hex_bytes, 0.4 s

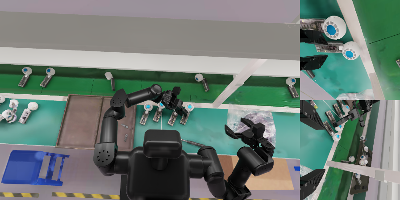R 498 1006 284, -31 59 74, 93 2 38, 108. L 255 1203 390, 49 84 -23, 76 -54 -35, 29. Camera 1276, 1 92 39, 100 -1 0

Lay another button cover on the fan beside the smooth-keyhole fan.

8008008008008008000007257BD7308E181F7DDB2A
